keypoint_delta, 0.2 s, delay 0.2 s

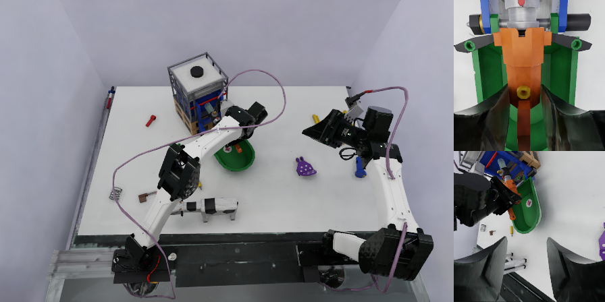R 284 710 501, -59 41 69, 70 70 18, 49. L 24 873 583, -33 77 55, 85 0 52, 36. Camera 981, 2 86 52, 100 -2 0

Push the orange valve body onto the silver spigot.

R500500500497497499503503501 L492495515469501482531501519
